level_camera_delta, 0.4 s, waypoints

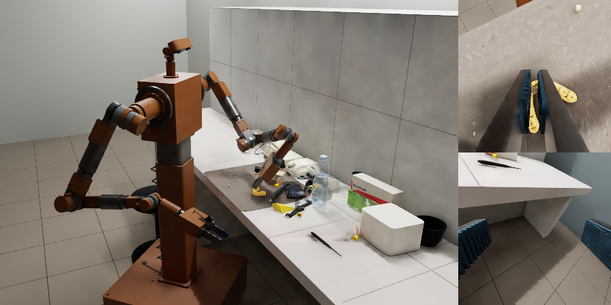R -29 804 1308, 87 37 -33, -24 -29 -93, 88. L 122 803 1758, -57 82 6, 11 0 99, 6. Camera 849, 0 34 94, 100 0 0

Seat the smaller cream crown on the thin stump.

R500502502 L504498488500501500494
